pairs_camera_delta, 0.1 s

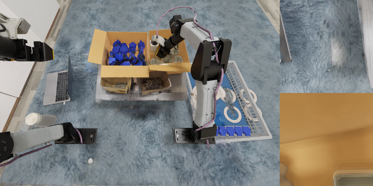R 113 -257 706, -55 23 81, 18 -91 38, 27. L -385 -141 408, 3 -10 99, 100 0 -3, 94. Camera 618, -1 -38 -93

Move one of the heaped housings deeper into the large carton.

R: position x=+0 y=-1 z=+0 rotation rx=+0.2 ry=+0.2 rz=+0.0 grip=-1
